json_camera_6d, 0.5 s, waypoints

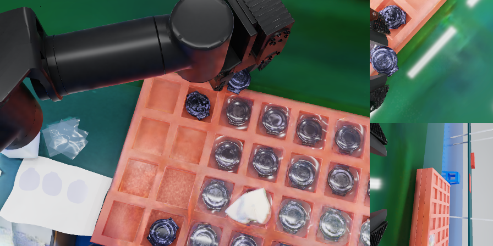R 396 -17 683, -6 -85 52, 100 -4 4, 82. L 97 -88 802, 0 25 97, 88 -46 12, 47. Camera 813, 0 -25 -97
{"right": {"position": [0.396, -0.017, 0.683], "rotation": [0.016, -0.520, -0.854, 0.998, -0.043, 0.045], "gripper": 0.082}, "left": {"position": [0.097, -0.088, 0.802], "rotation": [-0.476, -0.852, 0.220, 0.880, -0.459, 0.124], "gripper": 0.047}}

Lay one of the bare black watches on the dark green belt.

{"right": {"position": [0.396, -0.017, 0.683], "rotation": [0.016, -0.520, -0.854, 0.998, -0.043, 0.045], "gripper": 0.082}, "left": {"position": [0.127, -0.135, 0.837], "rotation": [-0.480, -0.849, 0.221, 0.877, -0.463, 0.126], "gripper": 0.044}}
